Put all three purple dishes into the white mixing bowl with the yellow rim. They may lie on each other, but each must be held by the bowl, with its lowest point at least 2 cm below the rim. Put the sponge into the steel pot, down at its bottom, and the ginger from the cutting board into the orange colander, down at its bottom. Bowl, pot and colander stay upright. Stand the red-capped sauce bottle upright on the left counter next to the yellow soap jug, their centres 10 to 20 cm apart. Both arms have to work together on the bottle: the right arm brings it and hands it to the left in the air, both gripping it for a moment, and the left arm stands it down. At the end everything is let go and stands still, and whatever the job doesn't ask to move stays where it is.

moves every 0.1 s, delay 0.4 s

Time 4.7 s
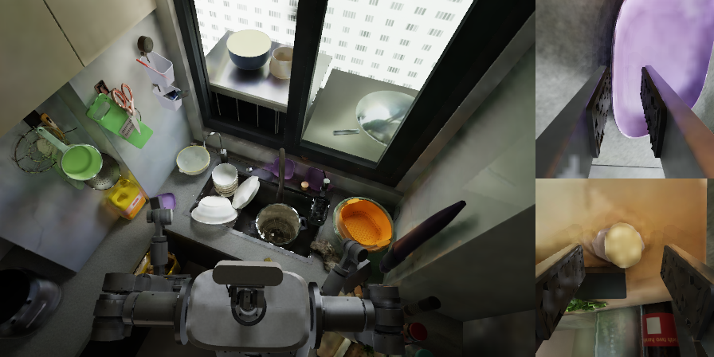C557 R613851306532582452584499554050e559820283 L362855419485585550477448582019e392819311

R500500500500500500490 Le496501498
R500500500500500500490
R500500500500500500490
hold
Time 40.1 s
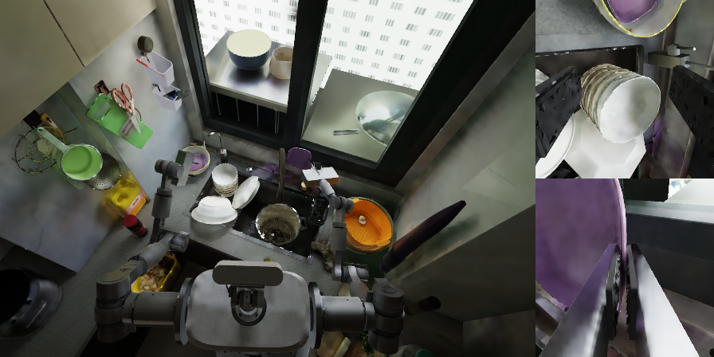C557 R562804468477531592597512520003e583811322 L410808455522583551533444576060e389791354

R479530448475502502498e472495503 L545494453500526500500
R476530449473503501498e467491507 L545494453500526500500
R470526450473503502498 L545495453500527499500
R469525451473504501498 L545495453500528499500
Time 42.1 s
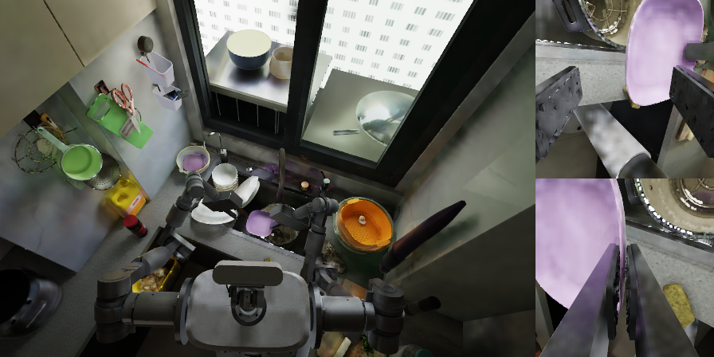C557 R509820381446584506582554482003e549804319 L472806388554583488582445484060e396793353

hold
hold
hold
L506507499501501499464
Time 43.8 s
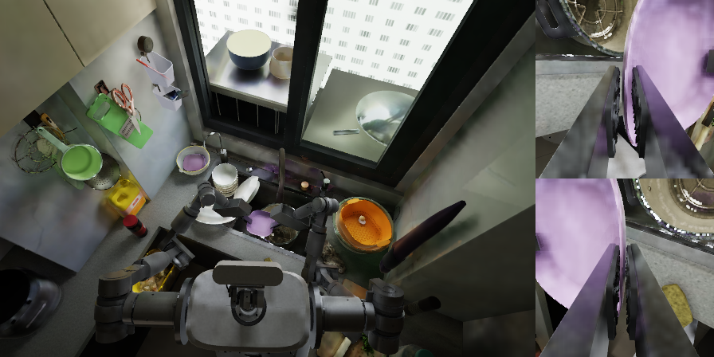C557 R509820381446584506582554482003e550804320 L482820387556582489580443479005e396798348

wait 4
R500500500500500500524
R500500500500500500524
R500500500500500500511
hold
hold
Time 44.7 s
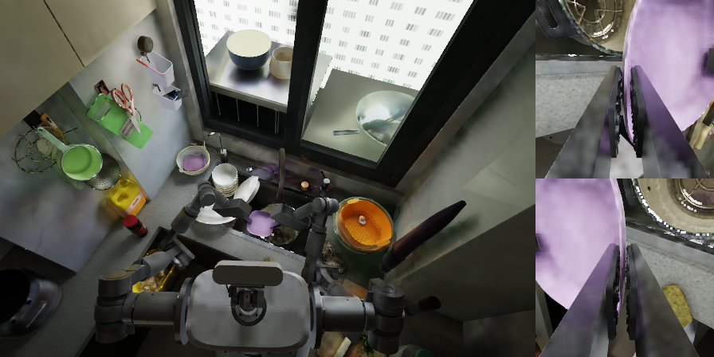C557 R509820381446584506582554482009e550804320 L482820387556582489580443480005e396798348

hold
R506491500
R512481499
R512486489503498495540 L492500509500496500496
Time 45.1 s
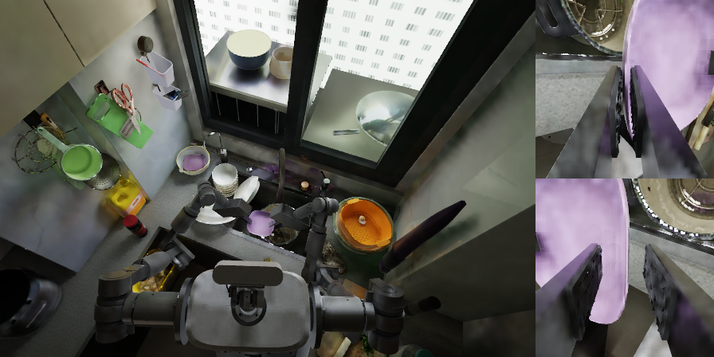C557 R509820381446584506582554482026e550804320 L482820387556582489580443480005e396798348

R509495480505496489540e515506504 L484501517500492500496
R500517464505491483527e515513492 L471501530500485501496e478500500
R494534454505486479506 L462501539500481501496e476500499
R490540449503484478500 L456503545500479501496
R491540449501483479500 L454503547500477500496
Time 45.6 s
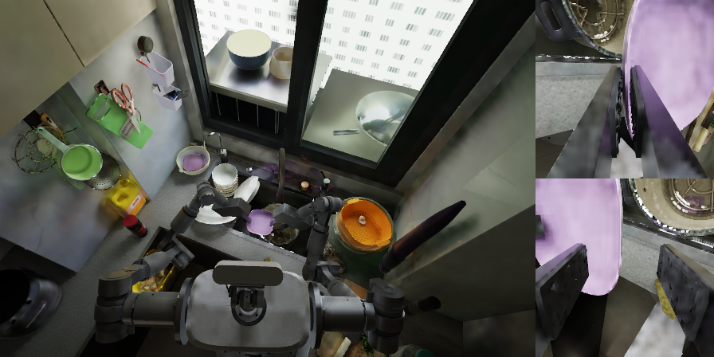C557 R513815376452587507586549486067e551805321 L479819390556582492581443484005e393798348

R492539455500485481500 L453502548499476500496
R493538461499488483500 L453502548499476500496
R495529472499492488500e502506491 L453502548500476500496
R497520482499496492500e504503497 L453502548500476500496
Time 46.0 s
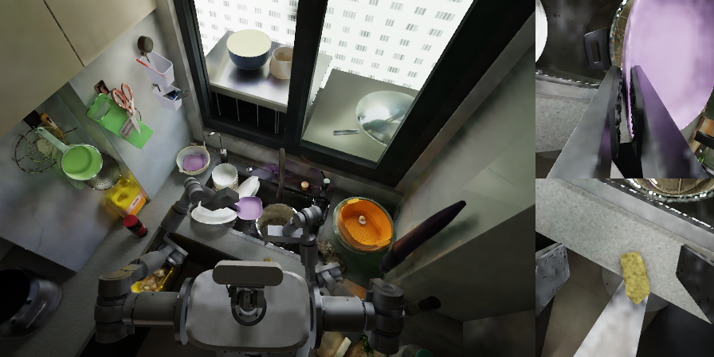C557 R510830356480598504598519508072e553810314 L462820409555583510582444510005e386798348

R499509492500498496500 L454501548499476500496e501495505
R500502498 L454501548499476500496e505493507
L455500548500476500496
Re506499508 L454500548500475500496
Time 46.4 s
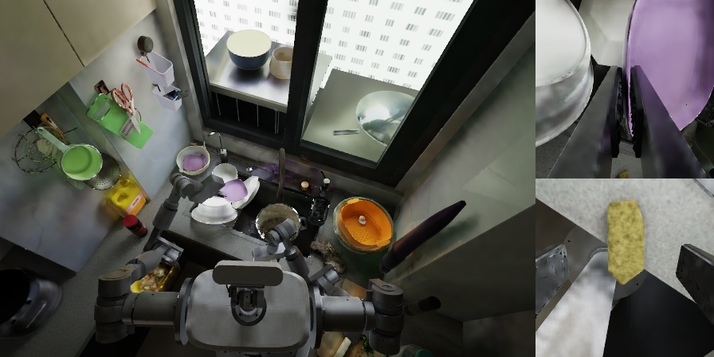C557 R507842344498600501598502521072e553813308 L446821427550583525575444536005e381797348

Re507499509 L453501548499474500496
L453502548499474500496
L454504548500474500496
L455506548500473500496
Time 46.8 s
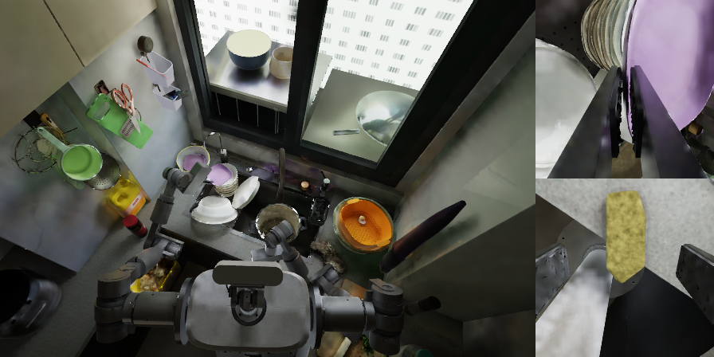C557 R507843343500600500598500521072e553813308 L426822448537583541556445561005e381794351

L460513543500474500496
Re508499511 L465518538501475501496
Re509498512 L476516526501482501497
L485511518501489501497
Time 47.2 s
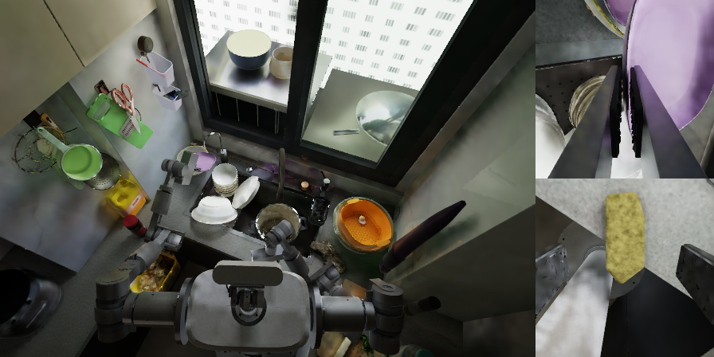C557 R507843343500600501598500521072e555813311 L404825472516584552523446581005e384786357

L493505509500494500497
L498500503
hold
hold
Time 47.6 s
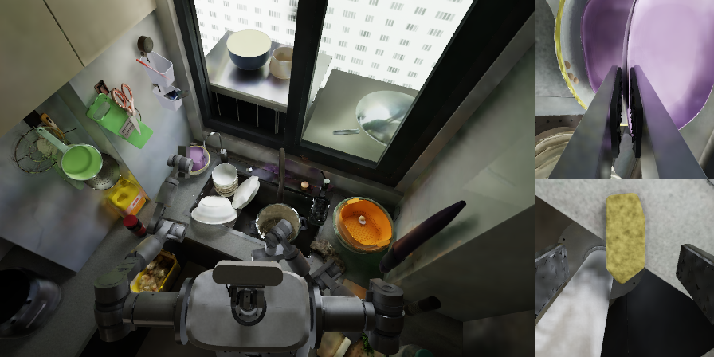C557 R507843343500600501598500521072e556812313 L394832483501584555502445584004e387779362

hold
hold
hold
hold
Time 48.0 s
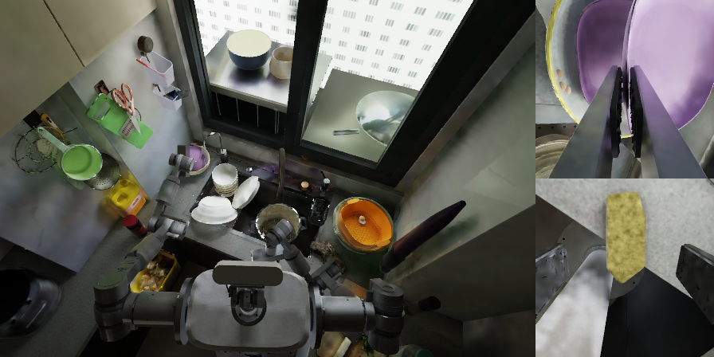C557 R507843343500600501598500521072e557812313 L393832485499584555499445584004e388777364

R500510499500500500494 L500508501
R501520499500500500494 L500516502
R502526497 L500523503
R502529497500499500500 L500527503
R502524498 L500522502
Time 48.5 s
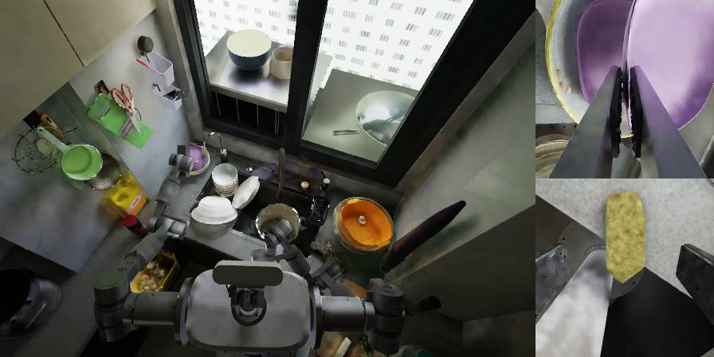C557 R507844343500600501598500521069e558813312 L393833485499584555499445584004e388777364

R502519499 L501516501
R501516499 L501512501
R500514499 L500511500
R500508500500500500460e505501502 L500506500500500500514
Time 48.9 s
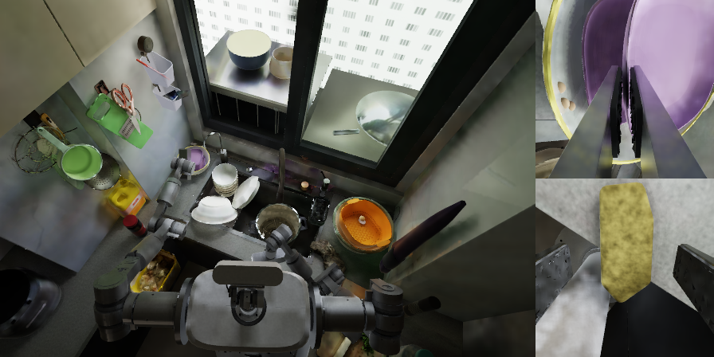C557 R507855342500600501598500522068e562816308 L392844486499584554498446584004e388777364

R500502500500500500460e504500504 L500502500500500500510
R500500501500500500476
R500500500500500500490
R500500500500500500490
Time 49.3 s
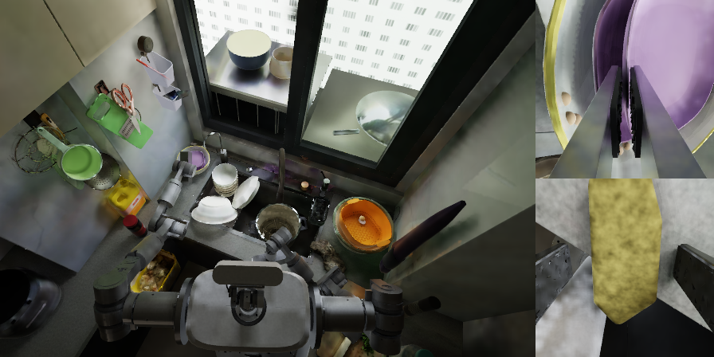C557 R507861342500600501598500522049e564817306 L393848486499584555498445584012e389777364

R500500500500500500490
hold
hold
hold
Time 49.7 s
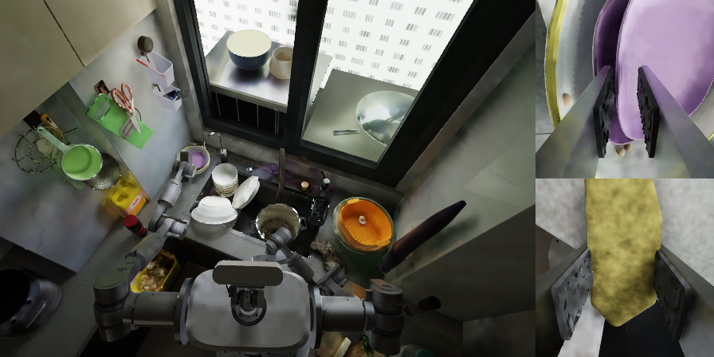C557 R507861342500600501598500522035e564817307 L393848487499584555498445584015e389777364

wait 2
R500489500 L500491496
R500478500 L500483492
R502472510503497501490 L500477489
R504469519507495502490 L500473486
R510480539510493503490 L500466486
R515491555511492504490 L500463485
R517498562510494504490 L500462486
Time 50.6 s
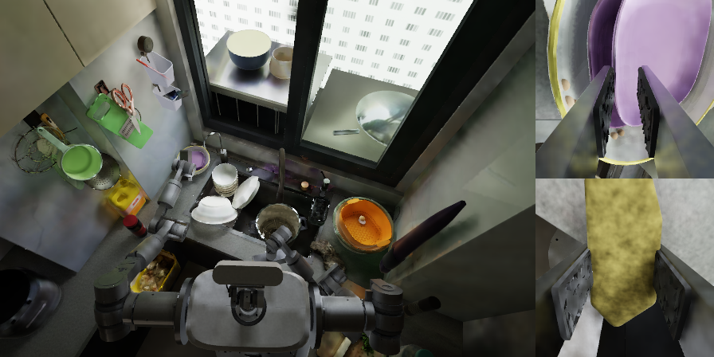C557 R508854343500600503597500523035e565816310 L393841484499583555498445583015e388780362

R516501562510494504490 L500462487
R516505562509494504490e523498510 L500471491
R516508562508494503490e519498507 L500480494
R513511555506496503490 L500490497
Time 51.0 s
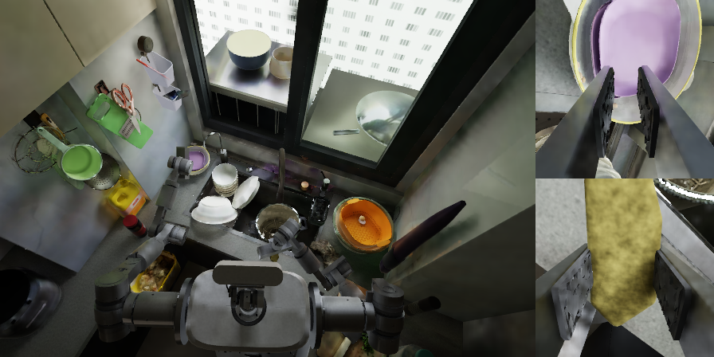C557 R512848360495599515594500533035e571814318 L393827479499583555498445583015e388783360

R511513549505498503490 L500497499
R508511535504499502490
R505508524
R502504511
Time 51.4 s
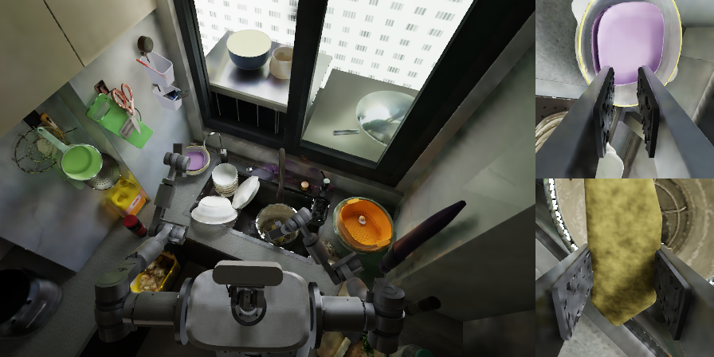C557 R519850386488595527591500541035e581812323 L393816475499584555498445584015e388782360

R501500503e497501498
Re497502496
hold
hold
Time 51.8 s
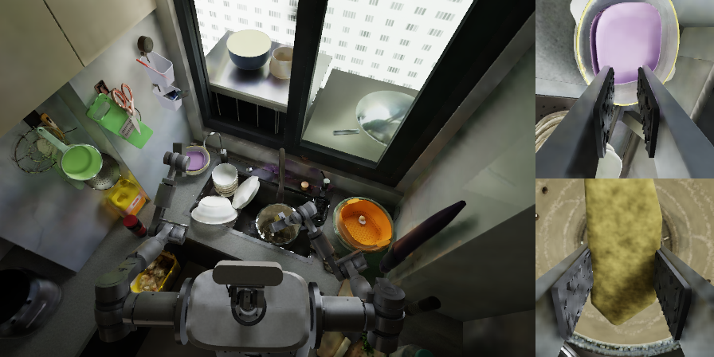C557 R522855399485594531590500543035e585811325 L393816475499583555498445583015e388782361

hold
R499510502
R499519505
R499531508
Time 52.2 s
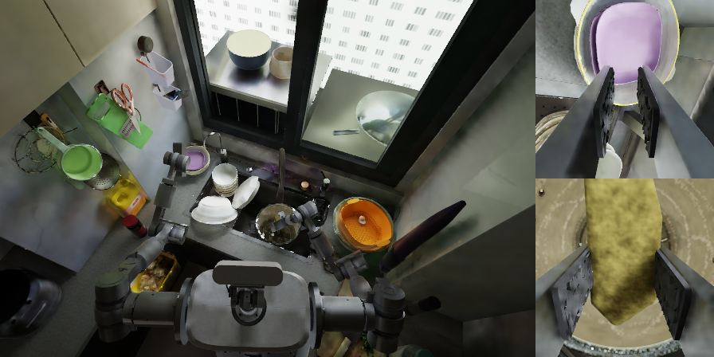C557 R523854400485594531590500543035e584811325 L393816475499584555499445583015e388782361

R498540511
R495545512
R492547513e485503493
R491547514e481501495
R491546514
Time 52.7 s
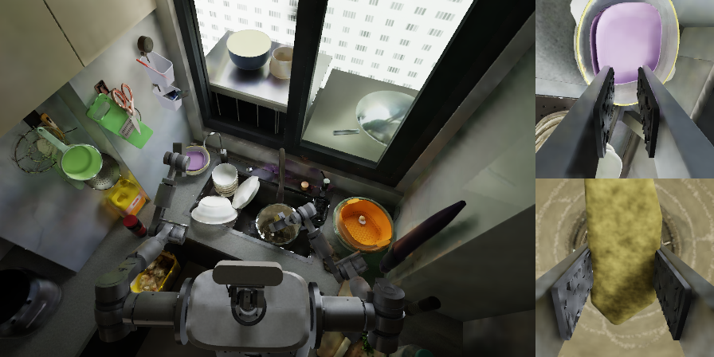C557 R522864403485594531591501542035e584812323 L393816475499584555499445583015e388782361

R492538512
R494530510
R495523508
R496518506
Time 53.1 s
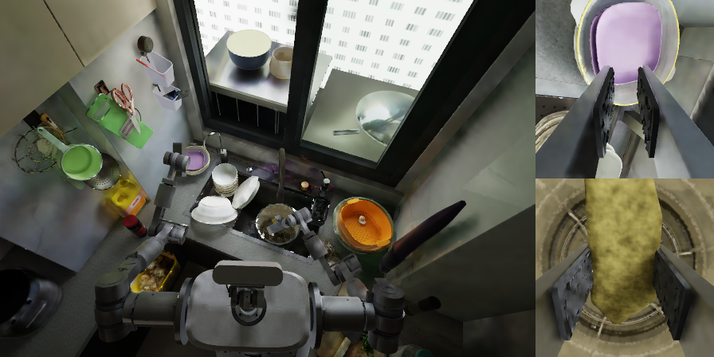C557 R520885409485594531591500543035e578813322 L393816475499584555499445583015e388782361

R496515505
R496514505
R497508503500499500522
R498501501500499500522
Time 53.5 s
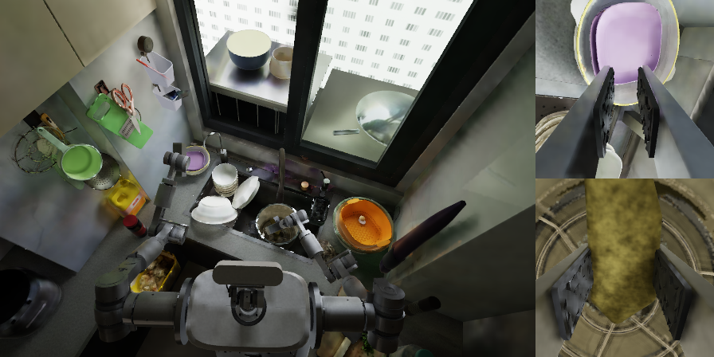C557 R518897413485594531591500542035e574811324 L393816475499584555499445583015e388782361

R500499500500500500509
hold
hold
hold
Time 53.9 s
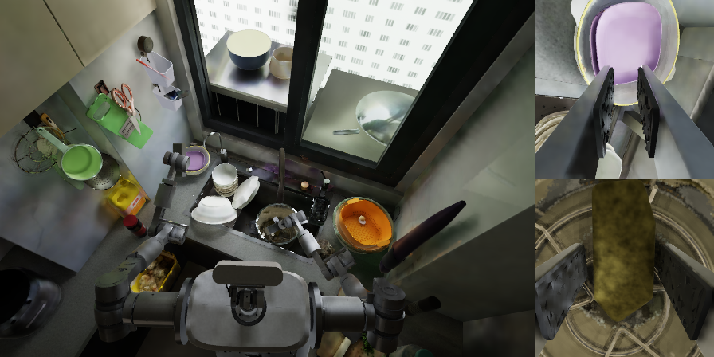C557 R517902415485594531590500543056e571809326 L393816475499584555499445584015e388782361

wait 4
R501491497
R503482494
R506470490
R508461487
R510453484
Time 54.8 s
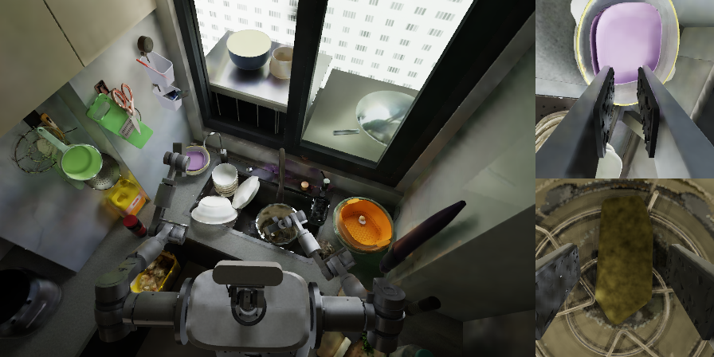C557 R516899414485594531590500544056e572810325 L393816475499584555499445583015e388782361

R511448482
R511446482e506506490
R511446483e500504492
R509452484
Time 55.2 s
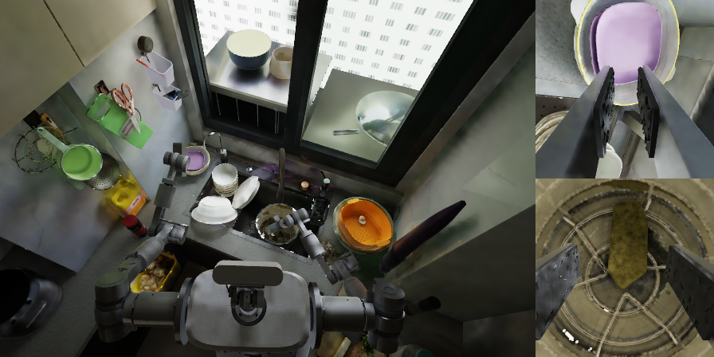C557 R518886410485594531590500544056e577812323 L393816475499584555499445583015e388782361

R508457486
R506468490
R504478494
R502490497
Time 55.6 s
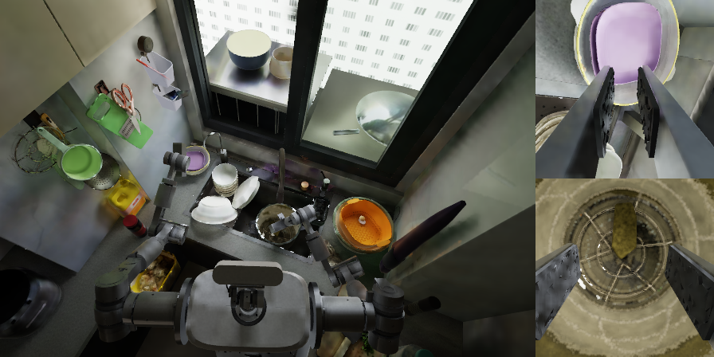C557 R523863402485594531590500543056e579814320 L393816475499584555499445584015e388782361

R500498500e497501497
R500500500
hold
hold
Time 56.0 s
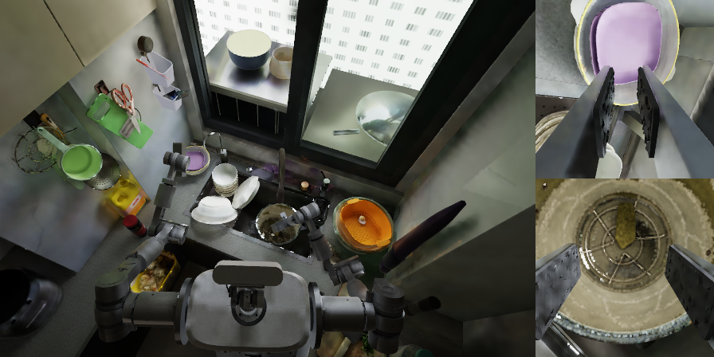C557 R524851398485594531590500544056e580813321 L393816475499584555499445584015e388782361

hold
hold
hold
hold
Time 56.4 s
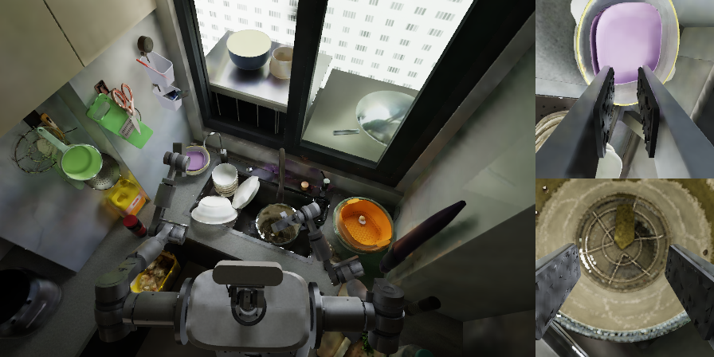C557 R525851398485594531590500543056e579813321 L393816475499584555499445584015e388782361

hold
hold
hold
hold
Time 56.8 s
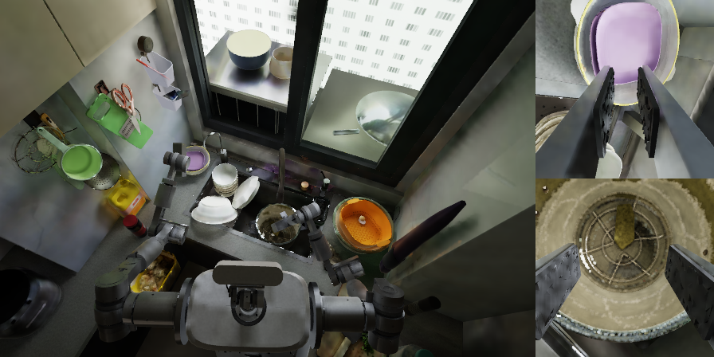C557 R525851398485594531590500543056e579813321 L393816475499584555499445584015e388782361

hold
hold
hold
hold
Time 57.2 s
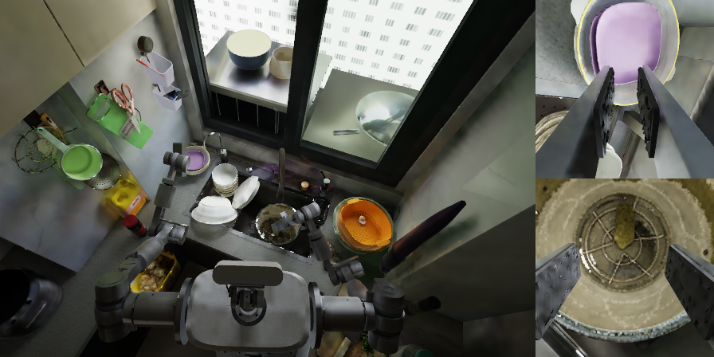C557 R525851398485594531590500543056e579813321 L393816475499584555499445584015e388782361

done
